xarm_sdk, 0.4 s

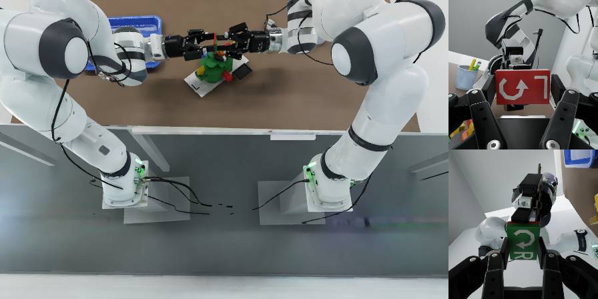R 365 29 206, -19 97 16, -27 10 -96, 39. L 364 47 212, 1 -98 18, -96 4 26, 67. Camera -281 14 1001, 31 -1 -95, 1 -100 1
right.set_servo_cartesian([365.2, 28.9, 206.2, -80.7, 14.2, 13.4])
right.set_gripper_position(379)
left.set_servo_cartesian([364.3, 47.3, 211.9, 56.1, -71.6, 32.9])
left.set_gripper_position(644)

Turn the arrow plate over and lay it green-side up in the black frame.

right.set_servo_cartesian([364.6, 28.0, 207.2, -80.6, 14.1, 13.4])
right.set_gripper_position(2)
left.set_servo_cartesian([363.4, 46.3, 211.3, 56.1, -71.6, 33.0])
left.set_gripper_position(710)
